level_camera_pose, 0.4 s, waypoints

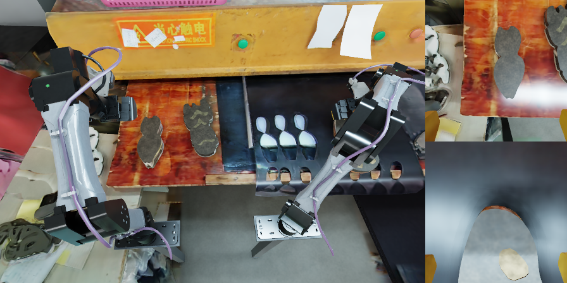R 491 728 541, -2 96 28, 100 0 9, 93. L -292 532 412, -2 88 47, 100 -1 5, 93. Camera 970, -2 86 51, 100 2 0
R623682385498596528600500509093 L427633353498588547600499505093

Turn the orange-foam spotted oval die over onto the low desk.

R623693385497596528599501510093
